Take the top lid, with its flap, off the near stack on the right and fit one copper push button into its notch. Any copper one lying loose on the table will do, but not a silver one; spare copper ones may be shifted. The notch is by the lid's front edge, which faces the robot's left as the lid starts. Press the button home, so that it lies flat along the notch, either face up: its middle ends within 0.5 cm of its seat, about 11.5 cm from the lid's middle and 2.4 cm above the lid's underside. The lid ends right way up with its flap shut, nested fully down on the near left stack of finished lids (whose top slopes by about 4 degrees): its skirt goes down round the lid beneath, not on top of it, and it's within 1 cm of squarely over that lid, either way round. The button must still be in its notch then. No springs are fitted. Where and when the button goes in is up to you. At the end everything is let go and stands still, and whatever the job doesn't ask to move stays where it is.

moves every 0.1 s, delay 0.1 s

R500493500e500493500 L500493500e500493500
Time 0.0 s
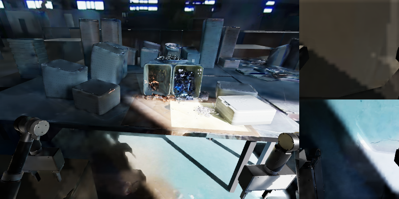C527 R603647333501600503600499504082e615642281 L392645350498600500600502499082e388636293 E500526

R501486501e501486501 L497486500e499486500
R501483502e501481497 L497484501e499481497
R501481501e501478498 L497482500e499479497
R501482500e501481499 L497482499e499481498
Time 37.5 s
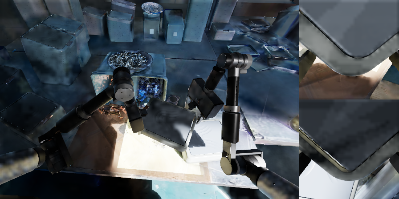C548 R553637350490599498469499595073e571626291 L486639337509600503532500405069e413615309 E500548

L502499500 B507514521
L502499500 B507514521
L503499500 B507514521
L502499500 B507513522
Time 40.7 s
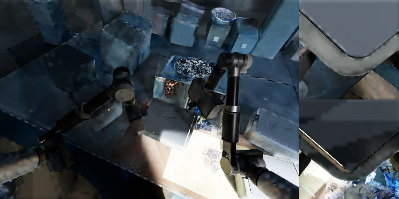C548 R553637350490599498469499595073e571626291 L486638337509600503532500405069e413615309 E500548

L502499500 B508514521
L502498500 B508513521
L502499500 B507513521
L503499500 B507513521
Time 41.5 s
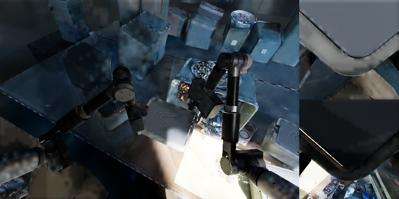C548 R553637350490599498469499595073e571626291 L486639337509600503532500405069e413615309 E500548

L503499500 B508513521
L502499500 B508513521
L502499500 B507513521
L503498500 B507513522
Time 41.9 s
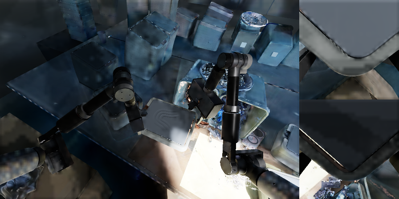C548 R553637350490599498469499595073e571626291 L486639337509600503532500405069e413615309 E500548

L502498500 B507513522
L502499500 B507513521
L502499500 B508513521
L502499500 B508513521
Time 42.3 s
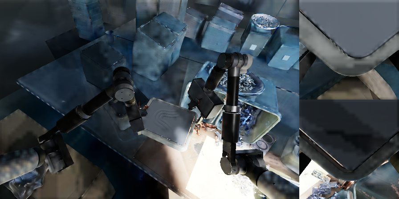C548 R553637350490599498469499595073e571626291 L486638337509600503532500405069e413615309 E500548

L502499500 B508513521
L502499500 B508513521
L503498500 B507513521
L503498500 B506509516
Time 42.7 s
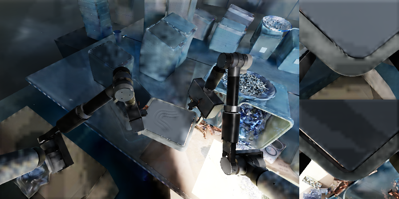C548 R553637350490599498469499595073e572626291 L486639337509600503532500405069e413615309 E500548

L502499500 B504506510
L502499500 B502503506
L502499500
L502499500
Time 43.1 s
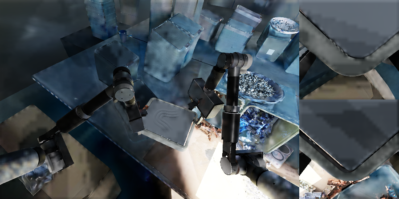C548 R553637350490599498469499595073e571626291 L486639337509600503532500405069e413615309 E500548

L502498500
L502499499
R496500501499501501500 L500499503
R495500503500502501500 L498498507501501500500
R490501507500505501500 L492498516501504501500
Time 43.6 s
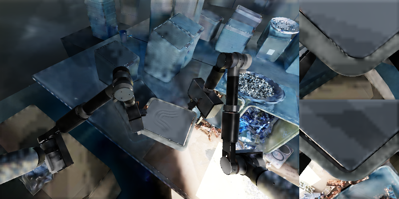C548 R552637351489599498470499595073e571626292 L485638338509600503531501405069e411614310 E500548

R486502511500506502500 L487498523501505501500
R481502515500507502500e498495505 L482497532501506501500
R478502517501509502500e499494507 L479497538501507501500
R478502519501510502500 L477497541501508502500
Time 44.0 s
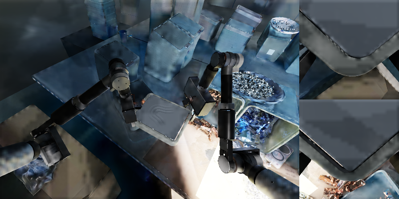C548 R545639357487599499481498598073e568624293 L478638352507600504521502402069e406609314 E500548

R475503519501509503500 L477497542501508502500e490483511
R473503520501509503500 L477496543502508502500e491482510
R473503520500509503500e497491508 L478496542501508502500
R473502519500509503500e501491510 L478496542501509502500
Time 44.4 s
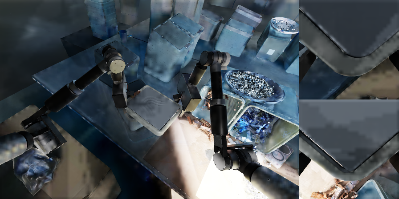C548 R534641366483599502495497600073e564620295 L467637370503600504506504400069e401601319 E500548

R475503521501509502500 L479496543502508502500
R473503520501509502500 L479496542502509502500
R472502519501509503500 L479496541501509502500
R475502517501508503500e500490509 L483496535501507502500
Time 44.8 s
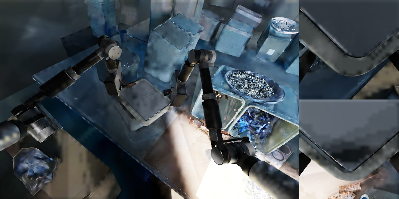C548 R523643375481598507510495599073e562616298 L458637389501600506492506401069e399591324 E500548

R479502515500507502500e505492511 L486497529501506502500
R486503512500504500500 L491499522500504501500e508490504
R488503508501503501500 L494500516500503500500e509496502
R491504506 L497502510
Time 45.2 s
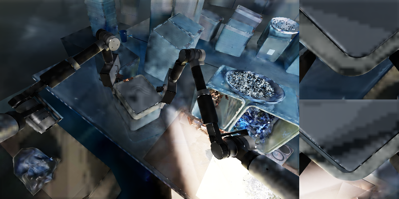C548 R517645380479597509518495598073e562613301 L452636400499600507484507402069e400585327 E500548

R493504504500501500500e507498505 L498504507500501500500
R495505503e510499506 L498506505
R498507504 L499508503
R496507503 L499508502
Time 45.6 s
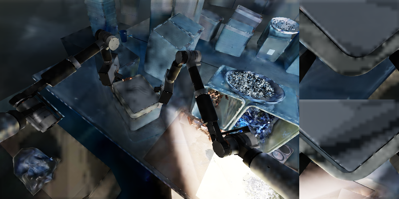C548 R515648382480598509519495598073e563612302 L451639402499600507483507402069e401584327 E500548

R495506503 L499508502
R493503502 L497504502
R491501501e504497505 L495502501e499507497
R493501500500500499500e505496506 L497505500500500497500e498511496
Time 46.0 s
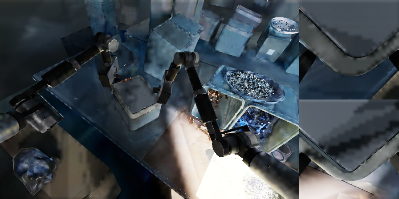C548 R512649383479597509520495598073e563612303 L448641403498600507483507402069e400586326 E500548

R499501500500500496500 L501508498500500495500
R499500500500500496500 L501508499500501496500
R498500500500500497500 L502508500499501496500
L502506500499500497500
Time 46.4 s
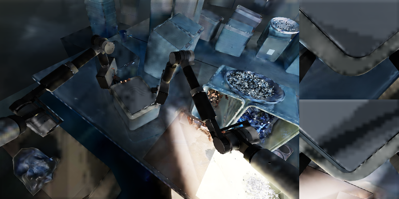C548 R512650383485598509519494598073e563610304 L448645403505600507483508402069e399589325 E500548

R499500500 L502504499
Re505498504 L503501499
Re504498504 L503500499
L502500499
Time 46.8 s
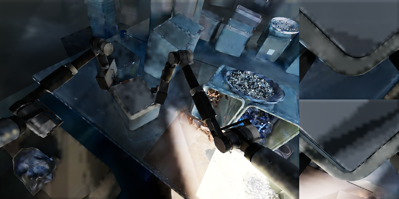C548 R512650383485598509519494598073e564610305 L448646403505600507484507402069e398590324 E500548

R498499500 L502499500
R498499500 L503499500
L503500499
L502500499
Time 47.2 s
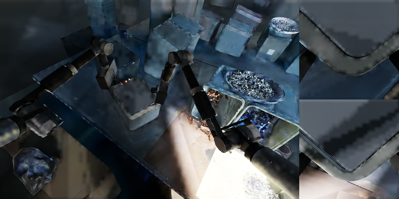C548 R512650383485598509519494598073e564610305 L448646403506600507484507402069e398590324 E500548

L502499499
R501499500 L500499500
R503499499 L498499501
R507499497 L494498502
R511498496 L489496503
R510489498 L490487503
R507480499 L494479502
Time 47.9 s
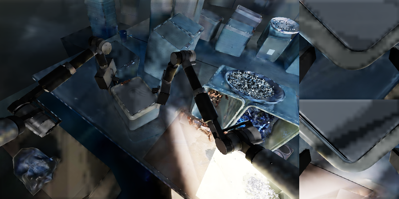C548 R514648381484598509518494598073e566611305 L446644404507600506483507402069e397588325 E500548

R504473499e505489511 L497472502
R502468500e504485513 L498467502
R502470501 L499469502
R501473501 L499473501e506493502
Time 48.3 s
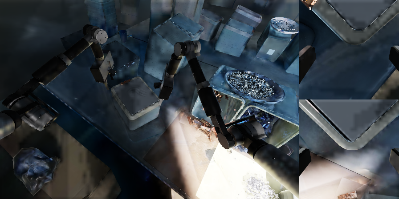C548 R516636381485598509518494598073e567607308 L445632404507600506483507402069e397584327 E500548

R501482501 L499481501e507498501
R501489501 L502489501
R500494500 L501495500
hold
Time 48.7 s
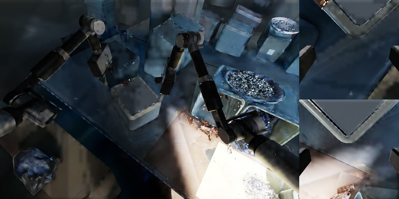C548 R517631381485598509518493598073e567604310 L444626405507600506483508402069e398582327 E500548

hold
hold
hold
hold
